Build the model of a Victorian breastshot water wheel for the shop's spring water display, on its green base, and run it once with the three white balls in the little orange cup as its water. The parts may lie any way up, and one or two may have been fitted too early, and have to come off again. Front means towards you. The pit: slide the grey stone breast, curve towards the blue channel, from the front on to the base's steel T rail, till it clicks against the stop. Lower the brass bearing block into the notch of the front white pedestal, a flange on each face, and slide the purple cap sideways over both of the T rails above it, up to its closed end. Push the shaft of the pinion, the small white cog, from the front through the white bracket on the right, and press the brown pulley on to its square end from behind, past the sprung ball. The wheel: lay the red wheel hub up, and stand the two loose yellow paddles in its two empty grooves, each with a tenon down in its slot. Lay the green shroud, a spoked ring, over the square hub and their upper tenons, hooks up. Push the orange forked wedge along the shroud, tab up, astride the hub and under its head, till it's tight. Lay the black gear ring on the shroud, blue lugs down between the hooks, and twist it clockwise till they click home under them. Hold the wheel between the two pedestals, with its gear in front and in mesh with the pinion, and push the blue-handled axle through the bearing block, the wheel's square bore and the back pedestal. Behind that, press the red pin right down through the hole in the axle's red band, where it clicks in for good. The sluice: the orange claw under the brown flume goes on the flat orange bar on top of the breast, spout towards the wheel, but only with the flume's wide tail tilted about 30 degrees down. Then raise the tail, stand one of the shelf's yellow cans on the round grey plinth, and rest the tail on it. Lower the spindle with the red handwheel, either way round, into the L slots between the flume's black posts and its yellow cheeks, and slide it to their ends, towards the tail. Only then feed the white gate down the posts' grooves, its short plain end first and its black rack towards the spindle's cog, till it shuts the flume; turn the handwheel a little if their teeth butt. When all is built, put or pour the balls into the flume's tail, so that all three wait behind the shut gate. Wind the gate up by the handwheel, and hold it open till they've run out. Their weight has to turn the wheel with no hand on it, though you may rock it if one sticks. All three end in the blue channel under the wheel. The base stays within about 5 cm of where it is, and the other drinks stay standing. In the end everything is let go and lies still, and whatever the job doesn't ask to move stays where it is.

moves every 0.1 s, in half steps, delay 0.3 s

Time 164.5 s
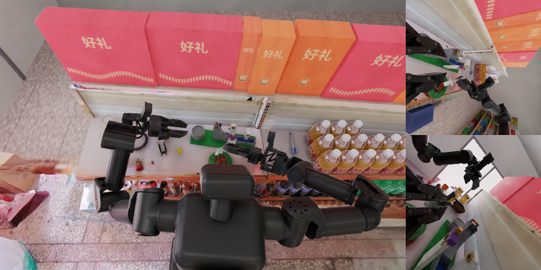C559 R529741382409511540537565567010e644705300 L484725393594534510510500401032e411746319

hold
hold
hold
L516516495496498498500e507510493
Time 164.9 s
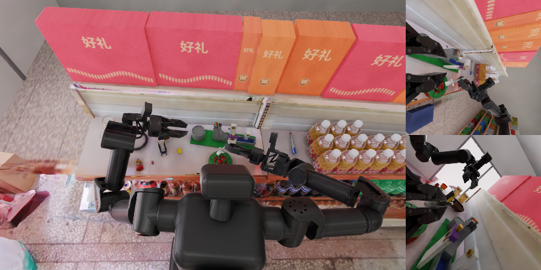C559 R530741382409510541537565566010e645704298 L484725393594534510510500401032e411747318

L555556482489494493500e526536467
L599594454478492488500e551562435
L624610427469490481500e568574405
L623598413470486479500e575566386
L600572415472486482500e568548391
L565540438480492487500e546526423
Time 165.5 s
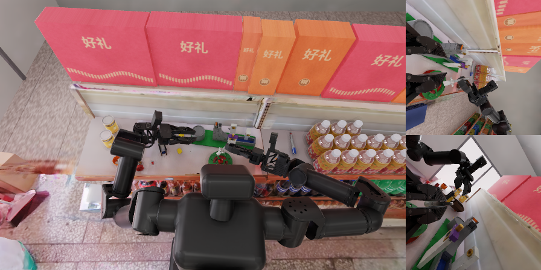C559 R530741382409510541537565566010e645704298 L497737389594530513517491402032e417754310

L527514471491498494500e521510466
L506504491
hold
hold
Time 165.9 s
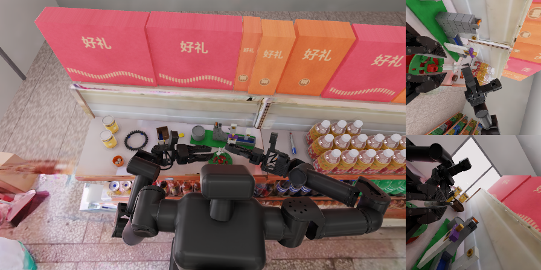C559 R530741382409510541537566566010e645704298 L514750376596523517523474406032e428763294

hold
L507500500
L513504501
L514504503
L510504505
L509504506500502500500
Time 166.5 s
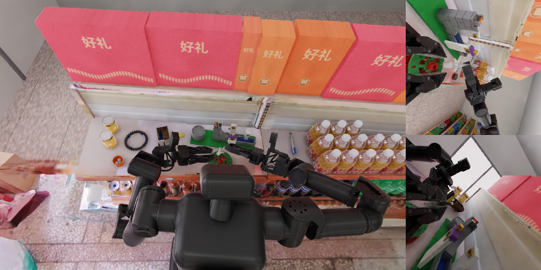C559 R530741382409510541537566566010e645704298 L515750375596522517523473406032e429763293

L509504506
L508502505
L508502505
L506502506
